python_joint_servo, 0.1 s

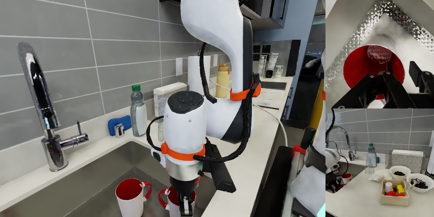R joints 20 25 5 -151 -80 172 64, 284 189 95, 7 -8 -99, -64 76 -11, 32. Camera 94 462 519, 64 -69 -33, -74 -67 -4
arm.servo_j([0.350, 0.433, 0.082, -2.642, -1.404, 3.004, 1.114])
arm.gripper.move(0.032)

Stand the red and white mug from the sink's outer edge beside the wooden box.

arm.servo_j([0.353, 0.440, 0.082, -2.635, -1.407, 3.007, 1.122])
